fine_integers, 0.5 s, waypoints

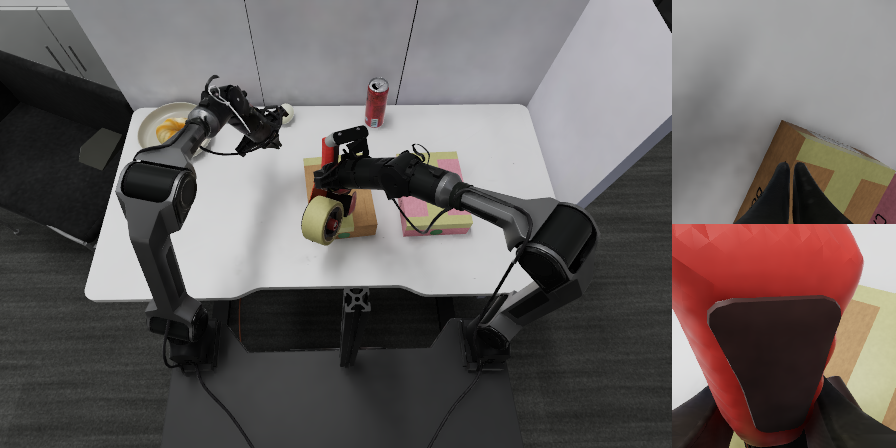R 293 30 230, 45 60 -66, 53 -77 -35, 31. L 437 153 149, 26 -33 -91, 52 -74 42, 0. Camera -187 14 934, 46 -1 -89, 0 -100 1
29336,2964,22999,-23918,-5515,-8538,3117,43704,15256,14879,25989,8219,2121,0

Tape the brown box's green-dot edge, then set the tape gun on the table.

29880,2813,23398,-21744,395,-8356,0,43692,15231,14875,25987,8234,2112,0
